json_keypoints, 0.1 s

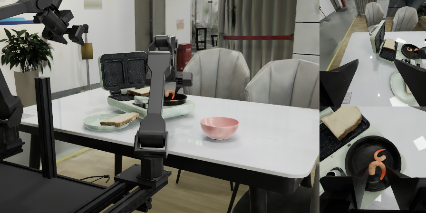R 525 -43 102, 45 23 -86, 45 -89 -1, 36. L 351 301 302, 79 1 -61, 0 -100 -1, 86. Camera -827 -832 427, 83 51 -24, 52 -85 -1
{"right": {"points": [471.2, -71.1, 205.0, 512.8, -17.9, 101.9, 537.9, -68.2, 101.4]}, "left": {"points": [255.9, 299.7, 375.8, 351.0, 248.2, 301.5, 350.5, 354.2, 303.1]}}

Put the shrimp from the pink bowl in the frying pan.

{"right": {"points": [471.1, -71.1, 205.4, 520.9, -34.1, 102.3, 529.8, -52.0, 102.1]}}
